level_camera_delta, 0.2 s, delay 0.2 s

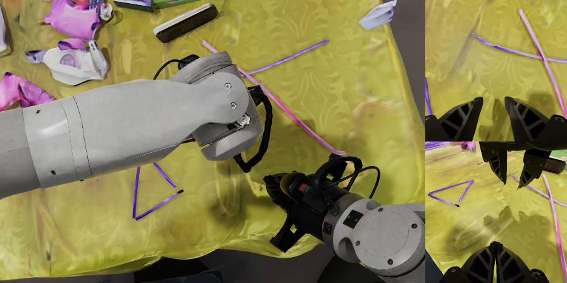R -9 779 124, -60 67 44, 59 0 81, 0. L -95 781 224, -11 97 23, 90 0 43, 28. Camera 847, -12 96 24, 99 12 0

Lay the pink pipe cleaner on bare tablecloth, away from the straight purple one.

R502501498500500499500 L518498511500492500501
